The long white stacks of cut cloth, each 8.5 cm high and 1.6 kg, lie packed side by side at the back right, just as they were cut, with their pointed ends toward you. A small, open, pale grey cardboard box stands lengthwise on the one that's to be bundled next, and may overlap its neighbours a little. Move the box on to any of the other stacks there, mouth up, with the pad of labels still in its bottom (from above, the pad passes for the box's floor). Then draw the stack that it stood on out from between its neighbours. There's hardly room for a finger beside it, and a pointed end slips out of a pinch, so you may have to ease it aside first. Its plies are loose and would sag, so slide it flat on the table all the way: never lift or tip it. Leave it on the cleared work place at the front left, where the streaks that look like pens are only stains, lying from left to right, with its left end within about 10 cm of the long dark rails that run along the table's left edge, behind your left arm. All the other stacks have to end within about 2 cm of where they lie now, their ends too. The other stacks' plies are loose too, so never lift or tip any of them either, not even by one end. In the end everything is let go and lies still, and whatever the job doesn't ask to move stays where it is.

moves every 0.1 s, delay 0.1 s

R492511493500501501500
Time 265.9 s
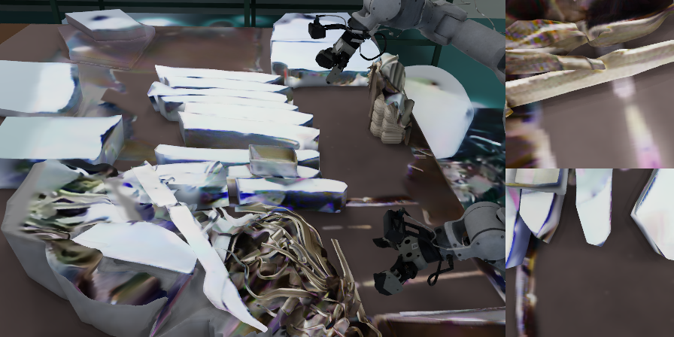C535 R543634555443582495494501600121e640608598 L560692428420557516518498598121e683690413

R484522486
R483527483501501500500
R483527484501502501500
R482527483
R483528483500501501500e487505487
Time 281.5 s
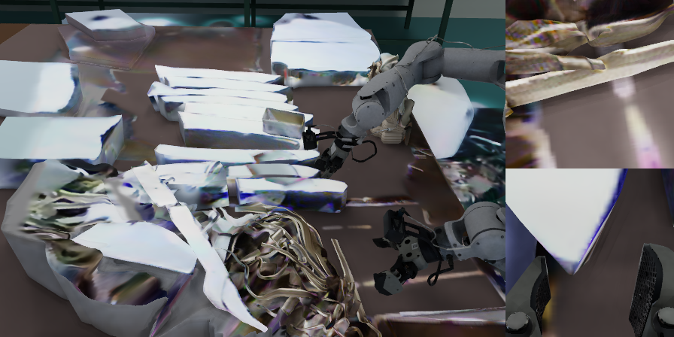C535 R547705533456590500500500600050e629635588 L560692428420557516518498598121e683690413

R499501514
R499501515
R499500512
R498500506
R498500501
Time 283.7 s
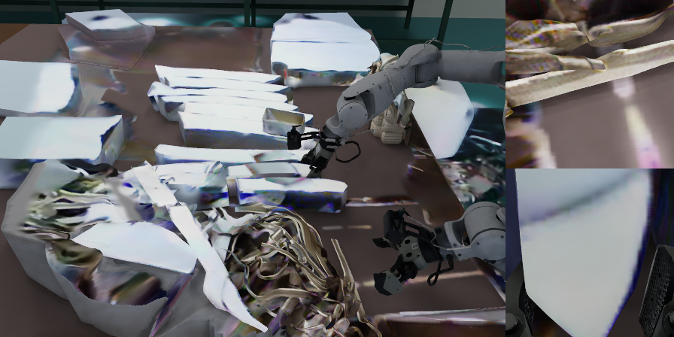C535 R535705534456590502503500600063e624635580 L560692428420557516518498598121e683690413

R493499499
R493499499
R494500499
R496500499
R499500498
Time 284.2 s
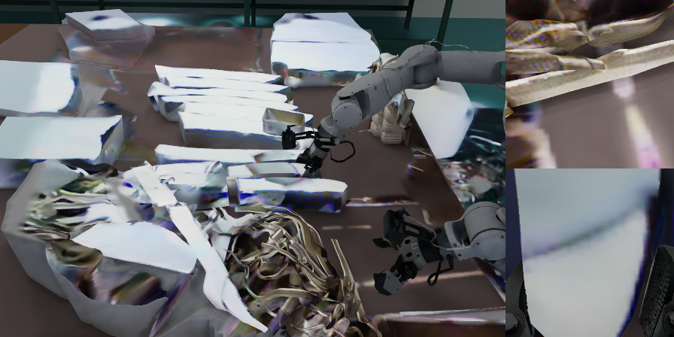C535 R532705534456590502503500600063e622634578 L560692428420557516518498598121e683690413

hold
hold
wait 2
R500500499500499500460
R500500500500499500460
R500500500500500500460
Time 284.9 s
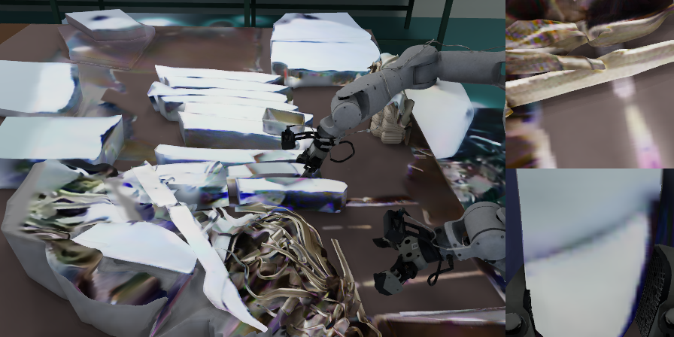C535 R532705534456590502502500600058e622634577 L560692428420557516518498598121e683690413

R500500500500500500460
R500500500500500500460
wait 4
R513499500500501500490
R526499499500502500490
R534500500499503500490
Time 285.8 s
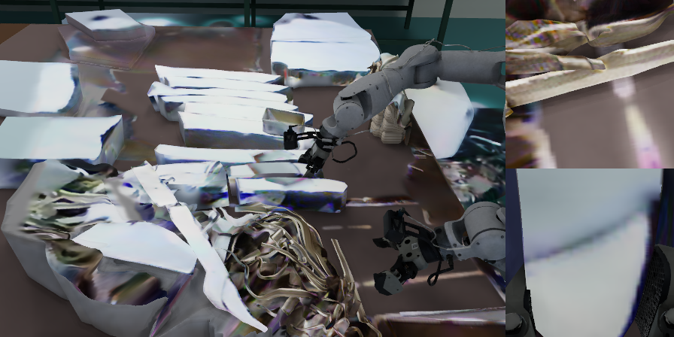C535 R535705533456590502504499600058e623635579 L560692428420557516518498598121e683690413

R536499500
R524499501
R524499501
R531499502
R523499501
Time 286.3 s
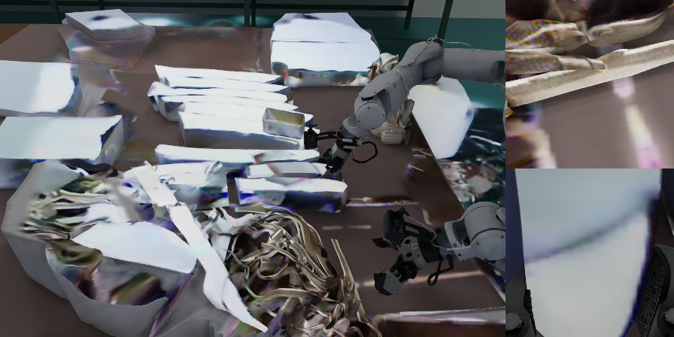C535 R550705534456590503506500600057e629634588 L560692428420557516518498598121e683690413

R523499503
R531499504500499500490
R525499504e502456507
R525498508502498500490e506468509
R530498512503496500490
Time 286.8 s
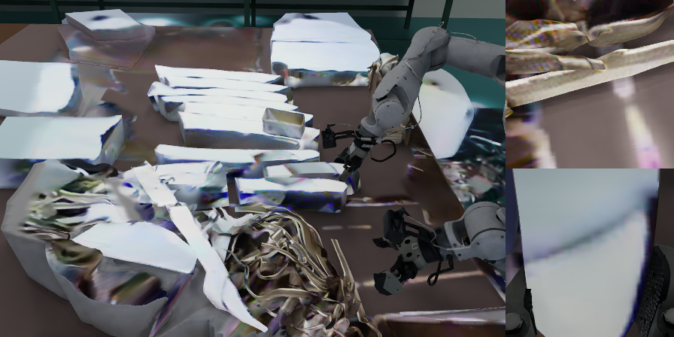C535 R563705535456590501503500600057e635625596 L560692428420557516518498598121e683690413

R524499508
R523499510500496500490
R529499514500494501490
R524499512500496500490
R522499514500494500490
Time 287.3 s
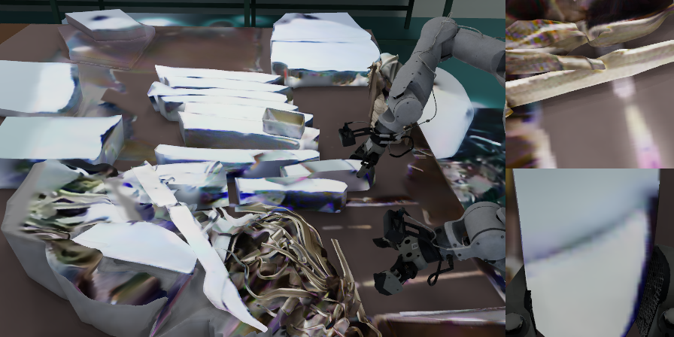C535 R576705539456590498496500600057e643621602 L560692428420557516518498598121e683690413

R526498519500491500490
R523498516500494500490
R520498519500494500490
R522497524500490500490
R519497521500493500490
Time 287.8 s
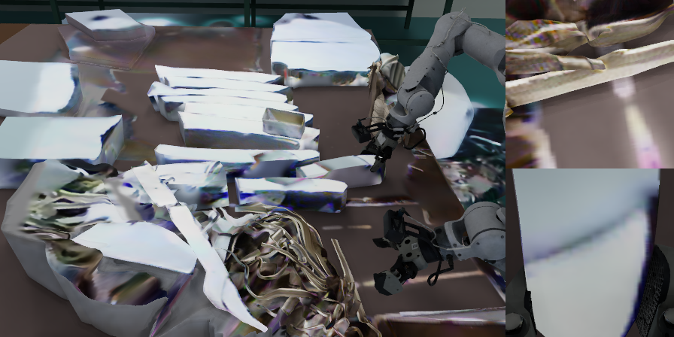C535 R587705547458590492479499598057e658620610 L560692428420557516518498598121e683690413

R517497522499492501490
R519496526499487501490
R514496521499492501490
R513496519499491501490
R518495522500485502490
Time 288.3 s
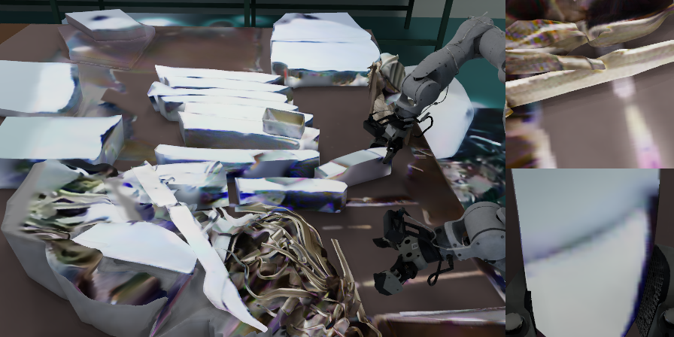C535 R598705559462591482457500590057e682626615 L560692428420557516518498598121e683690413

R520495518499485502490
R517495513499486502490
R513495502499485501490
R510496495499486501490
R505496486499486502490
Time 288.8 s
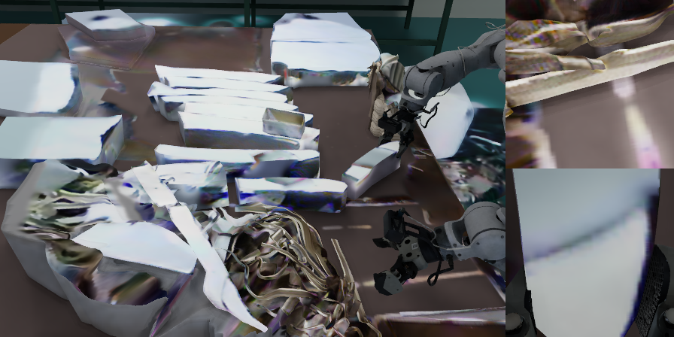C535 R607705563468591472434501576057e696633614 L560692428420557516518498598121e683690413

R503496480499486502490
R500496472500486501490
R499497466500486501490
R497496461499486501490
R497497460499487501490
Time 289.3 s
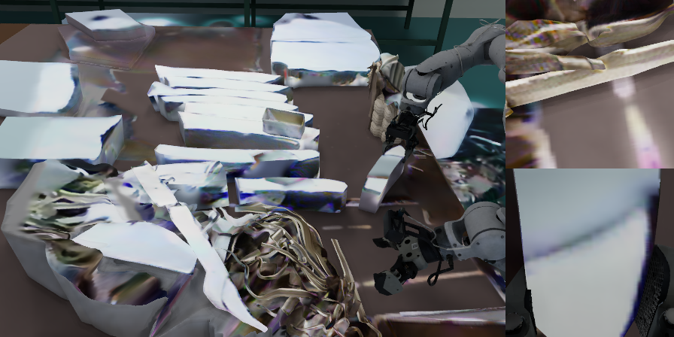C535 R608705553475590465419500559057e688629615 L560692428420557516518498598121e683690413

R496497459499488501490
R496497459499489501490
R497497471500492501490
R495497472500493501490
R493496465499493501490
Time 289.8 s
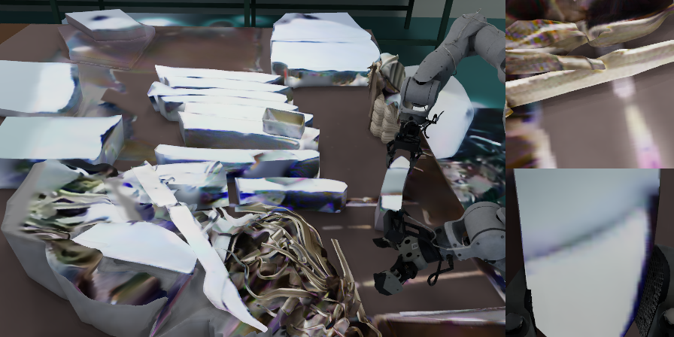C535 R607705536481591462411500545057e670621614 L560692428420557516518498598121e683690413

R494496469499493501490
R494497469499493501490
R492497465499494501490
R493495468499494502490
R494496468499494502490
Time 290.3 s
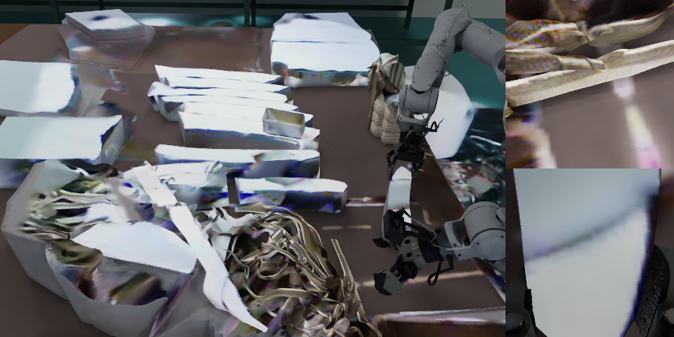C535 R604705522486591460407501536057e652616608 L560692428420557516518498598121e683690413

R492497464499494501490
R493496468499494501490
R493495467499494502490
R492496463499495501490
R493495467498495501490
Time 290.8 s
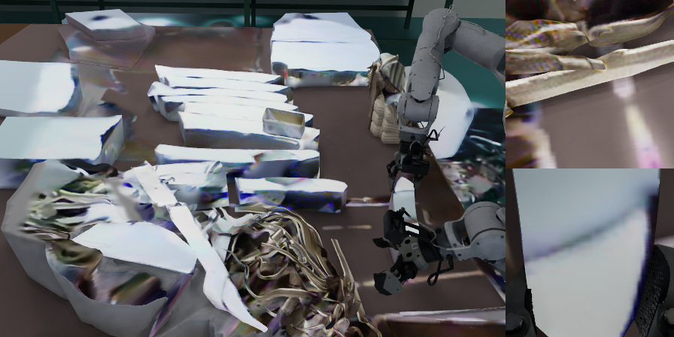C535 R602705507489591460404501527057e639614598 L560692428420557516518498598121e683690413

R494495467498495502490
R493496463498495501490
R494495467498496501490
R494495466498497502490
R493495462499497501490
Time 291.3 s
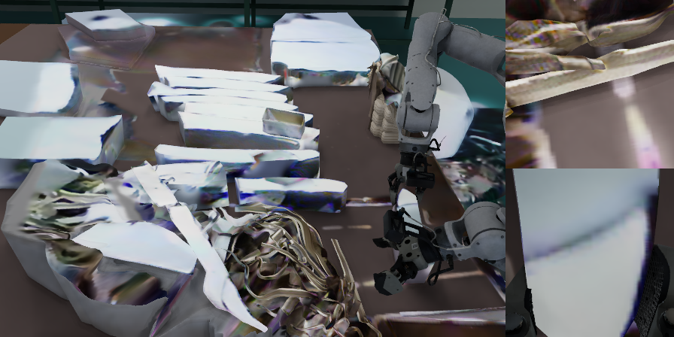C535 R600705493492591459402501521057e628614587 L560692428420557516518498598121e683690413

R492494457498496501490
R494495469498497502490
R496496470498498501490
R494496464498498501490
R494495459498497501490
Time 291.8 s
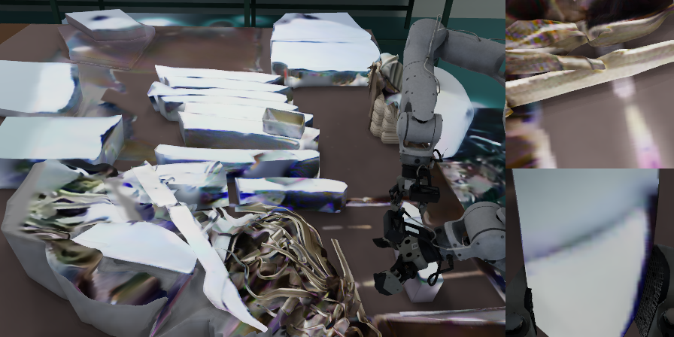C535 R597705478494591458401501516057e620615574 L560692428420557516518498598121e683690413

R496495469
R497495474
R497496475
R497496476
R497496480
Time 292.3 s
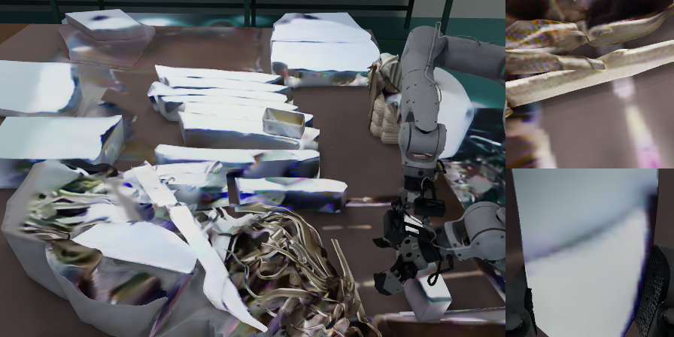C535 R596705466495591458401501514057e616617563 L560692428420557516518498598121e683690413

R497496483
R498496486
R498496487
R498496488499499501490
R498496488
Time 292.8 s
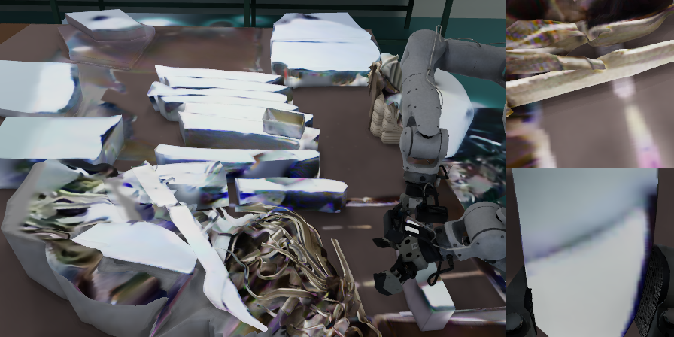C535 R595705461494591458401500514057e614618558 L560692428420557516518498598121e683690413

R498496488
R499496490
R499496493
R499496494
R499496495
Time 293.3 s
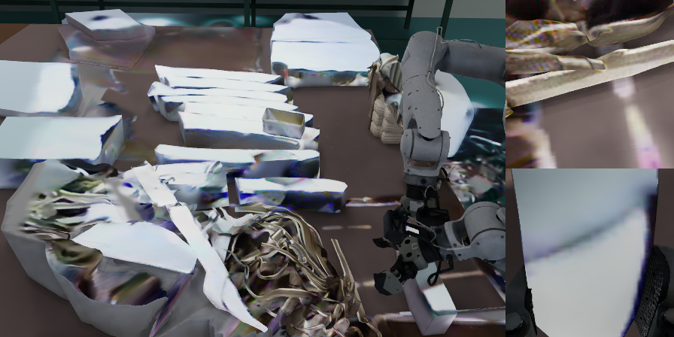C535 R595705458494591458401500513057e614618556 L560692428420557516518498598121e683690413

R499496495
R499496495
R499497496
R499497497
R499497497
R499497498
R499498498
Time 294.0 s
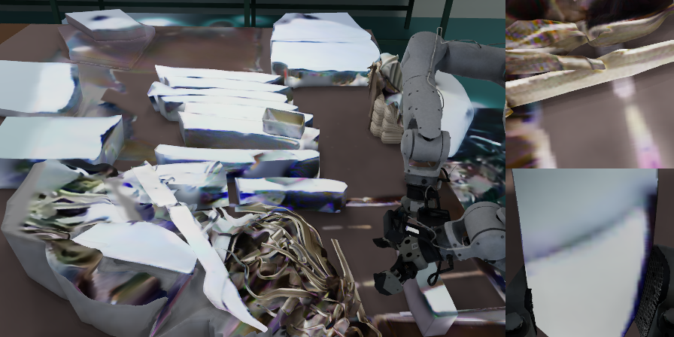C535 R595705457494590458401500513057e614618556 L560692428420557516518498598121e683690413

hold
hold
hold
hold
R500500500500500500530
R500500500500500500530
